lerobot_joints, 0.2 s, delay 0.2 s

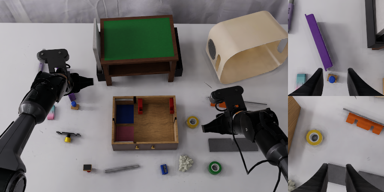R joints 6 87 -55 2 40 -2, 335 -211 137, 40 11 -91, 24 -97 -1, 22. L joints -13 102 -74 12 37 -25, 447 240 148, 52 5 -85, 10 -100 0, 30. Camera -9 8 972, 45 1 -89, 2 -100 0
{"right_j1.pos": 5.9, "right_j2.pos": 87.3, "right_j3.pos": -55.1, "right_j4.pos": 2.0, "right_j5.pos": 39.7, "right_j6.pos": -1.8, "right_grip.pos": 22, "left_j1.pos": -13.2, "left_j2.pos": 101.7, "left_j3.pos": -74.0, "left_j4.pos": 11.8, "left_j5.pos": 36.7, "left_j6.pos": -24.8, "left_grip.pos": 30}

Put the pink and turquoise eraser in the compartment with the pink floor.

{"right_j1.pos": 5.9, "right_j2.pos": 87.3, "right_j3.pos": -55.1, "right_j4.pos": 2.0, "right_j5.pos": 39.7, "right_j6.pos": -1.8, "right_grip.pos": 22, "left_j1.pos": -6.4, "left_j2.pos": 102.8, "left_j3.pos": -71.1, "left_j4.pos": 4.2, "left_j5.pos": 37.8, "left_j6.pos": -12.8, "left_grip.pos": 36}
